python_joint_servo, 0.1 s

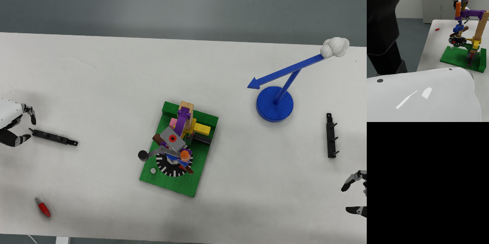R joints 41 -97 21 104 -57 12 37, 285 -295 226, -16 89 -42, 99 16 -3, 29, tips -42 129 184, -42 177 195, -48 131 147, -67 136 137, -87 143 129. L joints -50 54 -8 -48 84 1 -33, 434 403 46, -8 -45 -89, 98 -21 1, 27, tips 18 111 196, 16 172 199, 28 130 154, 49 134 148, 71 139 144. Camera 195 9 956, 30 2 -96, 6 -100 0
right.servo_j([0.715, -1.701, 0.362, 1.813, -1.003, 0.217, 0.640])
right.gripper.move(0.029)
right.move_thumb(-0.042, 0.129, 0.184)
right.move_index(-0.042, 0.177, 0.195)
right.move_middle(-0.048, 0.131, 0.147)
right.move_ring(-0.067, 0.136, 0.137)
right.move_little(-0.087, 0.143, 0.129)
left.servo_j([-0.880, 0.946, -0.139, -0.838, 1.467, 0.010, -0.572])
left.gripper.move(0.027)
left.move_thumb(0.018, 0.111, 0.196)
left.move_index(0.016, 0.172, 0.199)
left.move_middle(0.028, 0.130, 0.154)
left.move_ring(0.049, 0.134, 0.148)
left.move_little(0.071, 0.139, 0.144)

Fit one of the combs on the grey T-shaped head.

right.gripper.move(0.037)
left.servo_j([-0.882, 0.936, -0.134, -0.824, 1.475, 0.011, -0.564])
left.gripper.move(0.034)
